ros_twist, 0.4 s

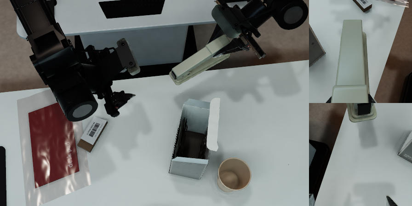R 335 -35 160, -20 66 -72, 97 26 -3, 65. L 275 175 170, 32 -74 -60, -91 -41 2, 28. Camera 713 -12 951, -38 4 -93, 11 99 0

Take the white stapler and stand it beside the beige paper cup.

right_twist: {linear: {x: 0.017, y: -0.055, z: 0.013}, angular: {x: 0.00, y: 0.00, z: 0.00}}
right_gripper: {position: 0.066}
left_twist: {linear: {x: 0.028, y: 0.143, z: 0.009}, angular: {x: 0.00, y: -0.01, z: 0.44}}
left_gripper: {position: 0.000}
